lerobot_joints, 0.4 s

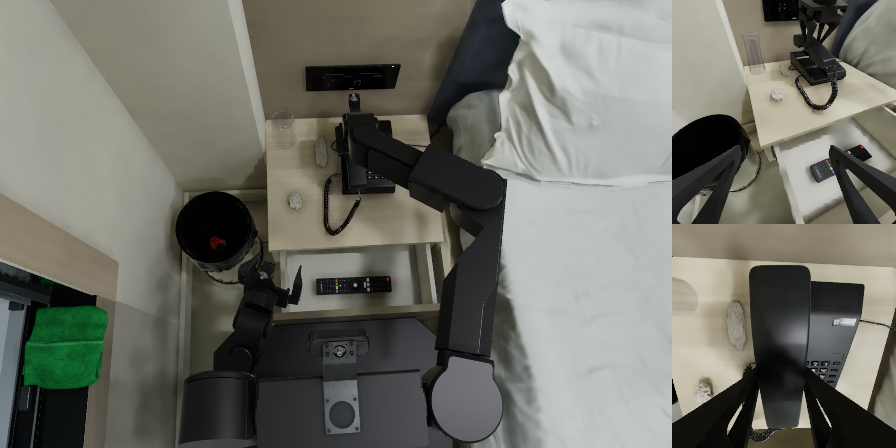R joints -91 14 103 -68 -108 -51 62, 593 -88 475, 20 -2 -98, 3 -100 3, 46. L joints -14 -8 -14 139 6 -2 -59, 308 112 459, 85 -31 -42, -34 -94 1, 99. Camera 50 38 1548, 31 -6 -95, -6 -100 4
{"right_j1.pos": -90.9, "right_j2.pos": 14.4, "right_j3.pos": 103.1, "right_j4.pos": -68.2, "right_j5.pos": -107.6, "right_j6.pos": -50.7, "right_j7.pos": 61.8, "right_grip.pos": 46, "left_j1.pos": -14.1, "left_j2.pos": -7.5, "left_j3.pos": -13.6, "left_j4.pos": 139.1, "left_j5.pos": 6.1, "left_j6.pos": -2.1, "left_j7.pos": -58.7, "left_grip.pos": 99}

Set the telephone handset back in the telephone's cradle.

{"right_j1.pos": -89.9, "right_j2.pos": 14.1, "right_j3.pos": 101.8, "right_j4.pos": -67.0, "right_j5.pos": -108.2, "right_j6.pos": -51.9, "right_j7.pos": 60.5, "right_grip.pos": 30, "left_j1.pos": -14.1, "left_j2.pos": -7.5, "left_j3.pos": -13.6, "left_j4.pos": 139.1, "left_j5.pos": 6.1, "left_j6.pos": -2.1, "left_j7.pos": -58.7, "left_grip.pos": 100}
